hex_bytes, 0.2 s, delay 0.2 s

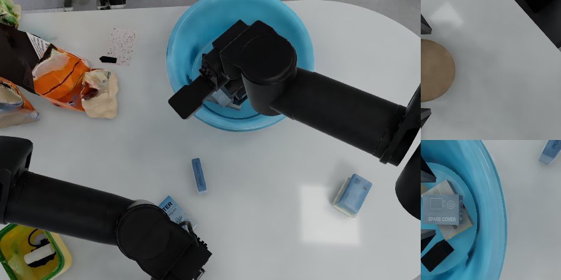R 35 746 356, 2 98 18, -67 -12 73, 58. L -71 832 11, -11 99 10, -77 -15 62, 83. Camera 848, 0 95 30, 100 0 0

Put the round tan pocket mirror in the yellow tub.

7FC7FC70180680380272880080080080B7FE814679
